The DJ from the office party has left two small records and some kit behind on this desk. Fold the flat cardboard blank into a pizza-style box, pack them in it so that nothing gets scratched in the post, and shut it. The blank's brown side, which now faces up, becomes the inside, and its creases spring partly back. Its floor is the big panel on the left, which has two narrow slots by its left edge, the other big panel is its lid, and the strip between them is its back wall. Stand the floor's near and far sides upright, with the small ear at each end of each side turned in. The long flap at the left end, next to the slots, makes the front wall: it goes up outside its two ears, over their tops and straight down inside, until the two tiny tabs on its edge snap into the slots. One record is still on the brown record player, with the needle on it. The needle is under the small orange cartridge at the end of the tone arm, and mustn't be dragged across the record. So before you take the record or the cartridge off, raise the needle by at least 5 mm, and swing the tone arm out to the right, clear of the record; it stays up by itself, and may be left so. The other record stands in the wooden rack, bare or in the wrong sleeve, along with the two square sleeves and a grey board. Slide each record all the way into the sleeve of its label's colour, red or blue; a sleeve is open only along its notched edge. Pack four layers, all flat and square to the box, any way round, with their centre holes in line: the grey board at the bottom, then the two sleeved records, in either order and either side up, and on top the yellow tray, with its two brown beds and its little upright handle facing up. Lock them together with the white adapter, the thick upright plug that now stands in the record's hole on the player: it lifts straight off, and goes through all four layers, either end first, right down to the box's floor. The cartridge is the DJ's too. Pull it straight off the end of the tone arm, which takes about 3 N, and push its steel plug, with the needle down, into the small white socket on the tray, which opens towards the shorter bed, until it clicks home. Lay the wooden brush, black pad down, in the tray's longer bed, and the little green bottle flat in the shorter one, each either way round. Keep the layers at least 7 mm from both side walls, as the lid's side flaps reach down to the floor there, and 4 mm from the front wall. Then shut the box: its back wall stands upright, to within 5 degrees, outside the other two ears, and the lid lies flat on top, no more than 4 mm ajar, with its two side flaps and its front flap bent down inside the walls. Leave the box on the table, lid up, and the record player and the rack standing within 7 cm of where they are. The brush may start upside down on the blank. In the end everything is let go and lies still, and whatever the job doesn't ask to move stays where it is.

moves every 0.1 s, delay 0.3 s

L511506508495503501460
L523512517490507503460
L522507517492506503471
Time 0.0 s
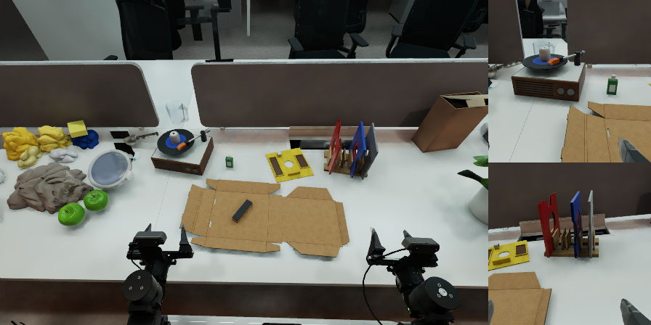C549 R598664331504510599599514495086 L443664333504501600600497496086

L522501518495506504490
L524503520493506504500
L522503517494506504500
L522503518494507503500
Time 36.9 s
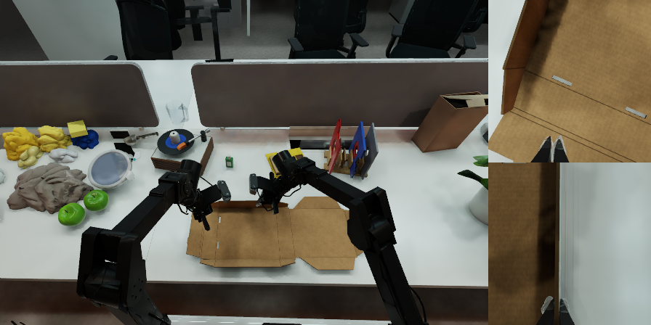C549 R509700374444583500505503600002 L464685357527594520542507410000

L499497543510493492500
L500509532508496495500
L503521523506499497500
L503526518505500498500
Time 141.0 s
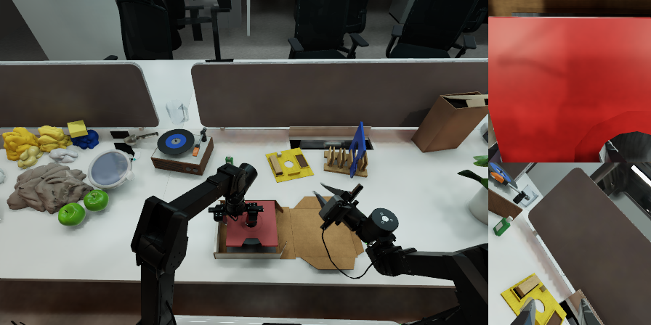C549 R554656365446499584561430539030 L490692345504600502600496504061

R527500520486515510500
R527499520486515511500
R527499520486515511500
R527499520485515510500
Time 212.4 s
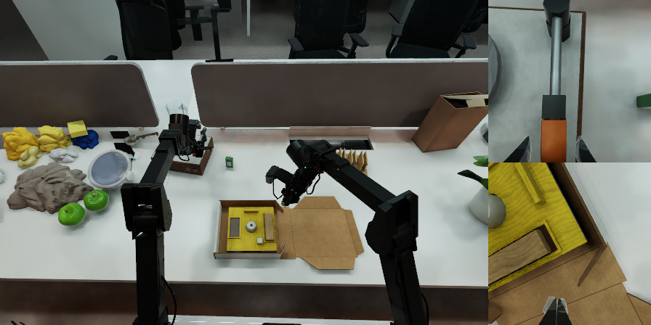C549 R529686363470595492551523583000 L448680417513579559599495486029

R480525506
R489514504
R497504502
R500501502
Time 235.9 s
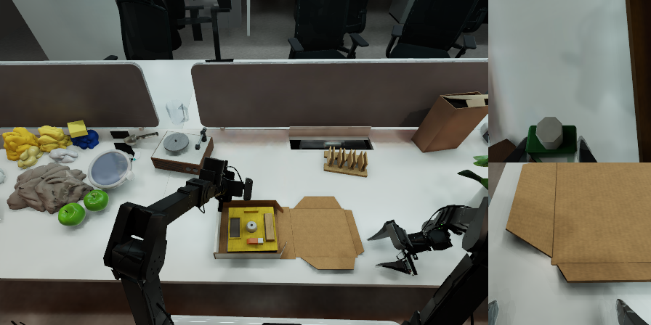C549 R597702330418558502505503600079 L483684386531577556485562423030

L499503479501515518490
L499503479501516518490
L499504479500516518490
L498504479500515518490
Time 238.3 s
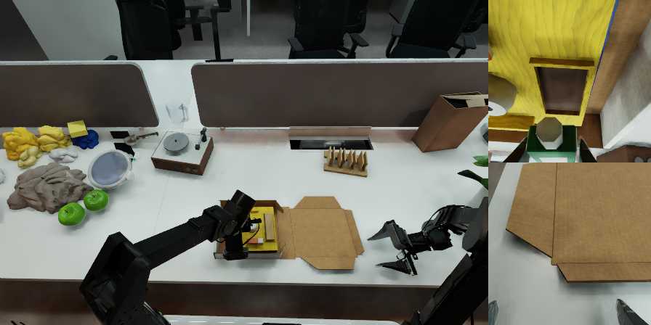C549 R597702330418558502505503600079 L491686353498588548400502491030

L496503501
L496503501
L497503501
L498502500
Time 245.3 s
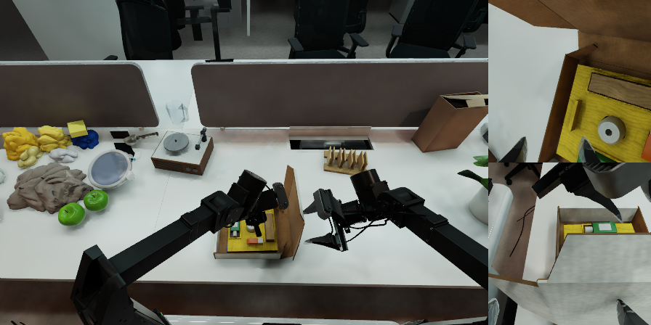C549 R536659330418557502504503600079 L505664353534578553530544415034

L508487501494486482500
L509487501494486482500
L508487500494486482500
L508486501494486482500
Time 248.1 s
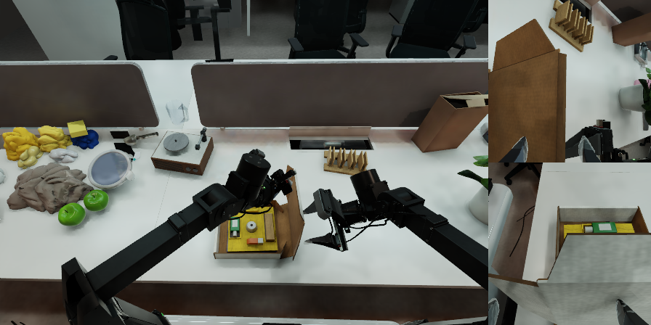C549 R536659330418557502504503600079 L527640345563552558563422502034

L503500504
L501498503
L501499503
L501499503
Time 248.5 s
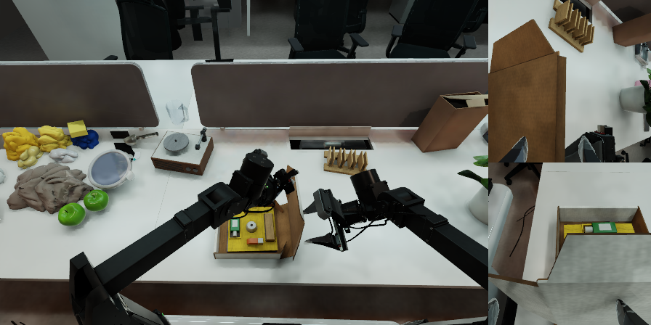C549 R536659330418557502504503600079 L528641346563552558563422502034

L501499503
L500499502
hold
hold
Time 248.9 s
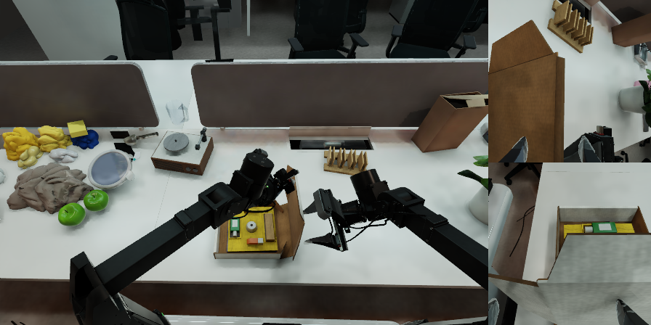C549 R536659330418557502504503600079 L528641347563552558563422501034

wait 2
L509508509500500499494
L518516518500499497494
L519518518
L515512514
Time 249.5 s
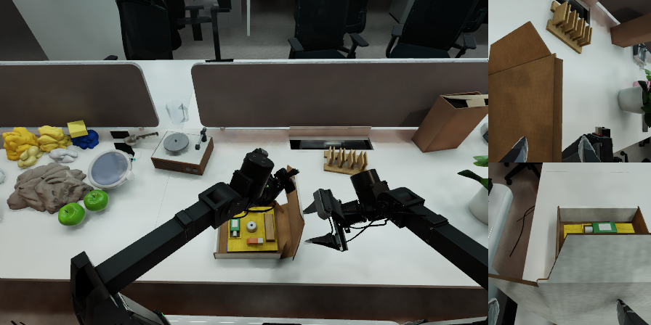C549 R536659330418557502504503600079 L529641347563551558562422501033

L510505509
L506502506
L503501503
hold
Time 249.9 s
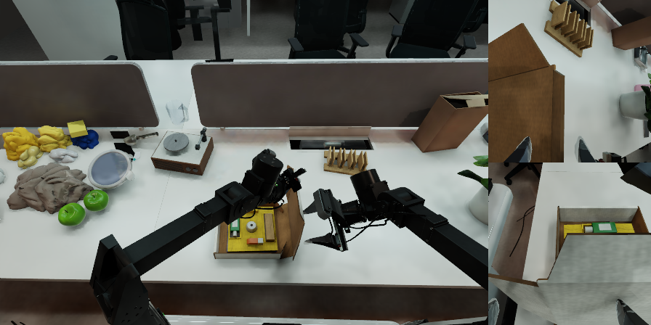C549 R536659330418557502504503600079 L535647353564550559562421501029

L501500500500500499471
L500499500500500499471
L500500500500500499484
L501498499
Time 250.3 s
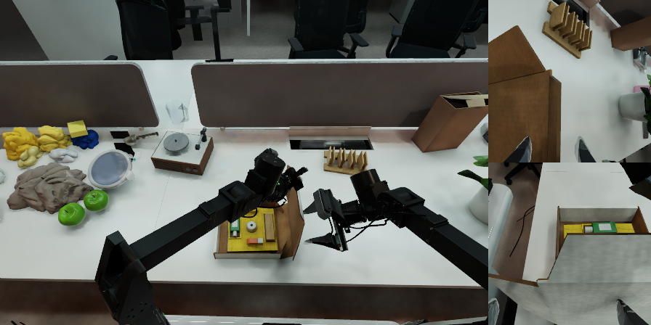C549 R536659330418557502504503600079 L536648354564550559561421501022

L502498499
L501498499
L499500499499501491498
L496502499499501483498
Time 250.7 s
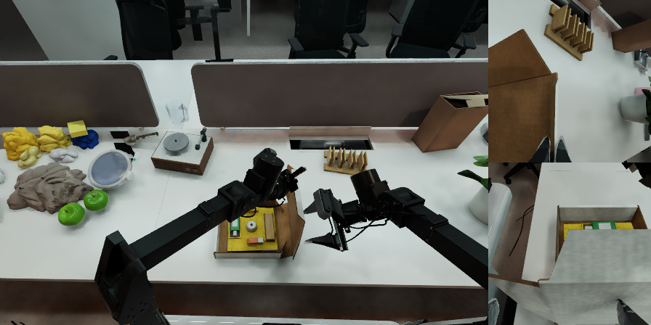C549 R536659330418557502505503600079 L535648355563550559562421501003

R498502500500502501500 L496501499500501478498
R496505501500503501500 L497501499500501478498
R495506501500504501500 L498500499500500478498
R494506502500505501500 L498500499499500478498
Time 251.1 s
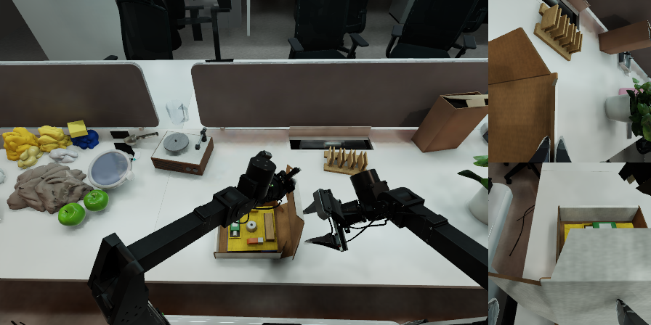C549 R536659330418557502505503600079 L535649355570541559550413501003

R492506501500509501500 L498499499499501477498
R489506501500512502500 L499498499499501477498
R490502503501515503500 L500497499500501476498
R491499504500516503500 L500497499500501476498
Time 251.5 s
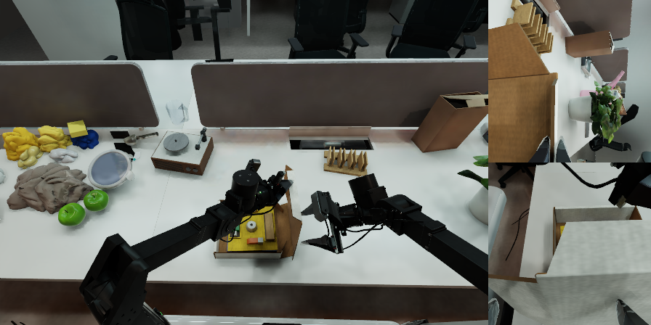C549 R534662330417556506510503599079 L534649355578520560525403500003

R491497505500516503500 L500496499500501475498
R492497507501516503500 L500496499500501476498
R493497509501515502500 L499496499500501476498
R494496511501515502500 L499495499500501476498
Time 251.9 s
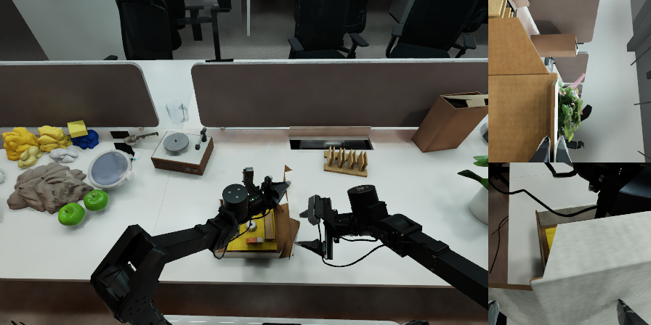C549 R532663331419555521527503596079 L533650355580498559497400501003

R496497514501514501500 L500495499500501484498
R497496515502512501500 L500494498501500492498
R499497513502509501500 L501495498
R501498513502507500500 L502497497
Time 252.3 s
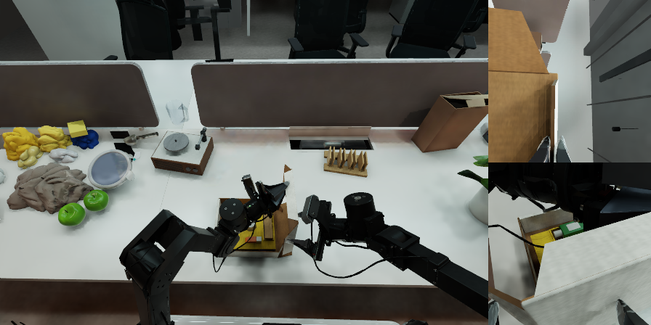C549 R530663333423554534543504590079 L533649356577476559470405501003

R502498513502505500500 L502498497
R502498515502505500500 L502498497
R502497513503505500500 L503498497
R502497510503504500500 L503498497
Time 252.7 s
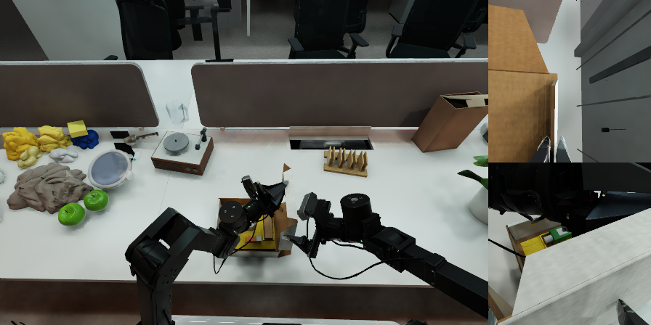C549 R529663335425554539549505587080 L533649356575473560466406501003

R502496509503504500500 L502498497
R502496508503503500500 L501496497501502500514
R502496508503503500500 L501494497501502500510
R502496508503503500500 L500495498500501500507
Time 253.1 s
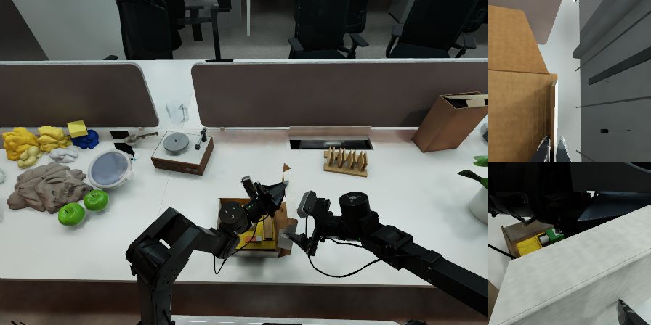C549 R529664336426554540550505587080 L533649356575473561465406501003

R502497506502503500500 L495502506498498501500
R502498506502503499500 L496502506498498501500
R502498505 L496502506498498501500
R502499503 L496503506498498501500
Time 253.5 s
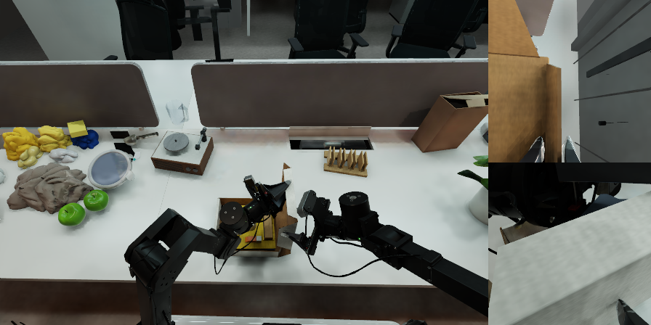C549 R528663337426554541550504586080 L534646353577471557464407500012

L496503506498498501500
L496503506498498501500
L497503505
L498503503
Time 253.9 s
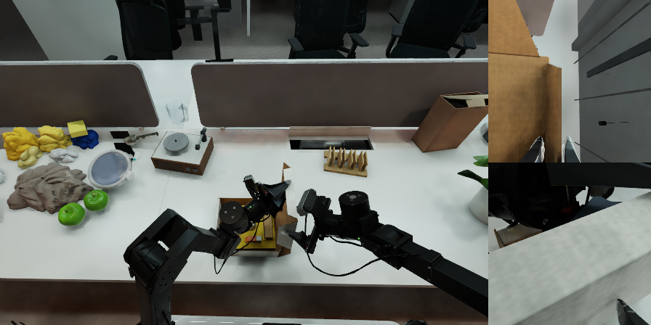C549 R529663338427553543552503585080 L534646354577471557464407501012

L499503502
L499502502
L499502502
L499502502
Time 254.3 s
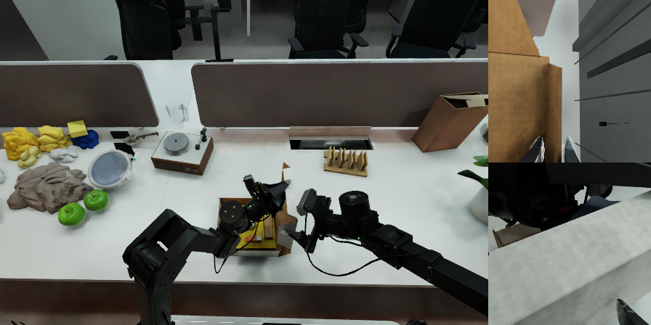C549 R529663339427553543552502585080 L534646354577472557465406501012

L499502501
L500502501
L500502501
L499502501
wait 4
L492503494
L484505489
L480503484
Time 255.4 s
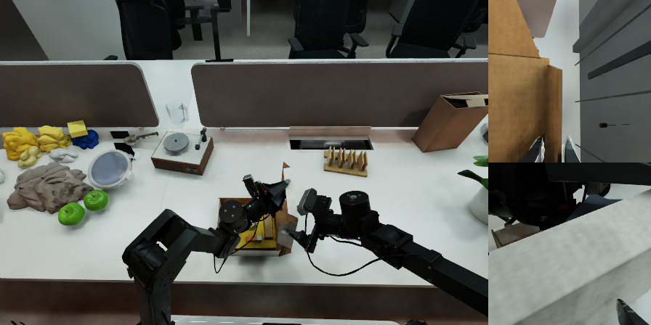C549 R529663339428553544553502585080 L534646354577472558465406502012

L481500481
L479495486510504503540
L475489492518506506540
L480476495523507508540
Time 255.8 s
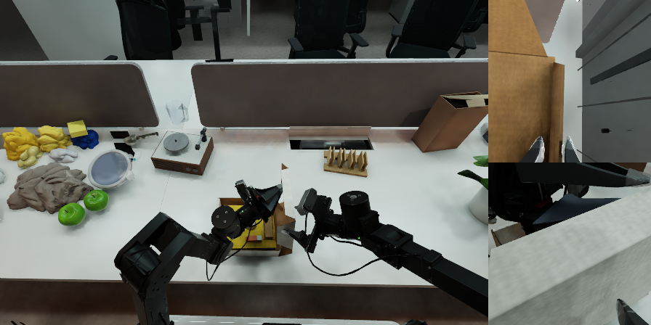C549 R529663339428554544553502585080 L527650351576475560466406503012

L490467492524508508536
L498462493524509509524
L501465494523509510510
L502468499522507511500
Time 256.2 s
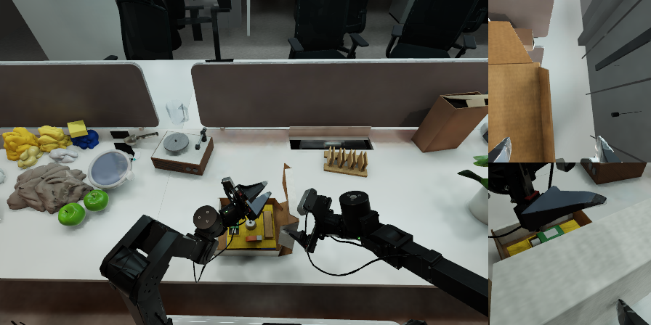C549 R529663339428554544553502585080 L518647351580471552473404489062

L503469503522507511500
L504474512522507510500
L503479518522507510500
L504489523522507511500
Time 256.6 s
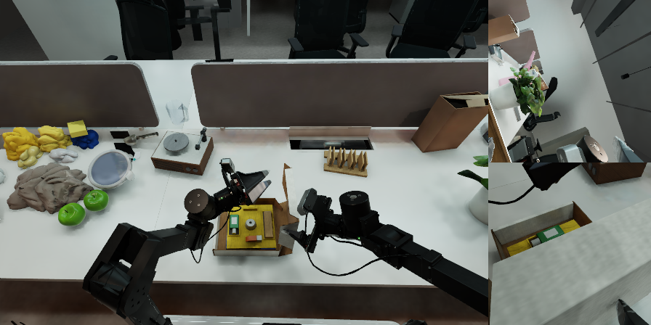C549 R529663339428554544553502585080 L517635351588469536481408466079

L504495525522507511500
L505503525522508510500
L504507525522508510500
L503515521522507510500
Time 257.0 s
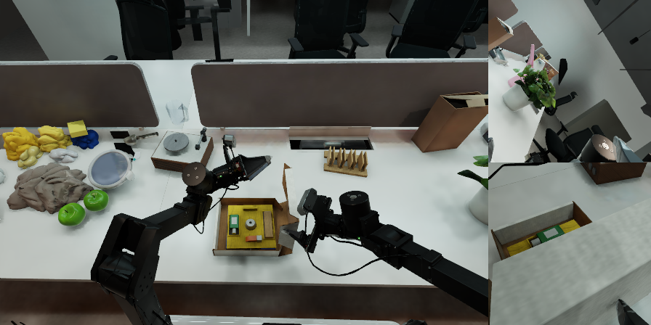C549 R529663339428554544553502585080 L518628360594473521489417445079

L503520518523507510500
L503527511523507510500
L502529506523507510500
L501530501523508510500
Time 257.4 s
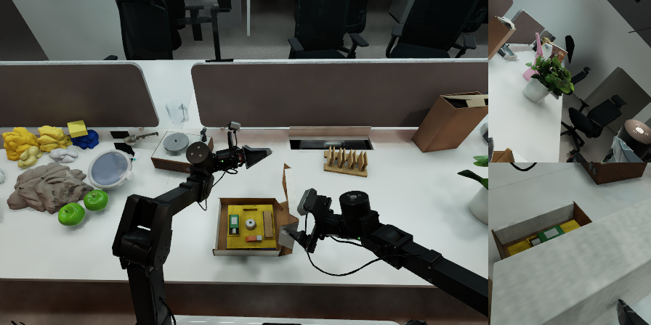C549 R529663339428554544553502585080 L518633371598481507492432427079

L501532500524508510500
L501533498524508510500
L501534497523507509500
L501522496516506505500
